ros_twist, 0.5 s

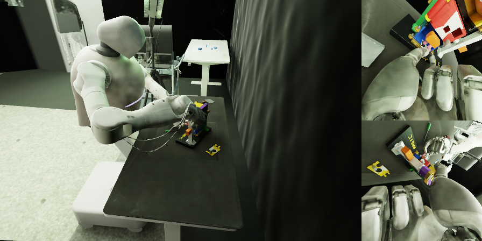R 464 -120 200, -22 54 -82, -95 6 29, 93, tips -67 -41 197, -70 -152 196, -28 -79 96, -7 -84 89, 10 -90 78. L 411 71 55, 87 -49 -8, -49 -87 1, 8, tips -39 85 189, -39 100 189, -25 77 97, -6 79 93, 13 85 83. Camera 473 -1095 816, -6 84 -53, 100 7 0

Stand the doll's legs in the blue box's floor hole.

right_twist: {linear: {x: 0.000, y: 0.000, z: 0.000}, angular: {x: 0.00, y: 0.00, z: 0.00}}
right_gripper: {position: 0.095}
right_thumb: {thumb_x: 0.000, thumb_y: 0.000, thumb_z: 0.000}
right_index: {index_x: 0.000, index_y: 0.000, index_z: 0.000}
right_middle: {middle_x: 0.000, middle_y: 0.000, middle_z: 0.000}
right_ring: {ring_x: 0.000, ring_y: 0.000, ring_z: 0.000}
right_little: {little_x: 0.000, little_y: 0.000, little_z: 0.000}
left_twist: {linear: {x: 0.014, y: -0.007, z: 0.001}, angular: {x: 0.01, y: -0.01, z: 0.00}}
left_gripper: {position: 0.000}
left_thumb: {thumb_x: 0.000, thumb_y: 0.000, thumb_z: 0.000}
left_index: {index_x: 0.000, index_y: 0.000, index_z: 0.000}
left_middle: {middle_x: 0.000, middle_y: 0.000, middle_z: 0.000}
left_ring: {ring_x: 0.000, ring_y: 0.000, ring_z: 0.000}
left_little: {little_x: 0.000, little_y: 0.000, little_z: 0.000}
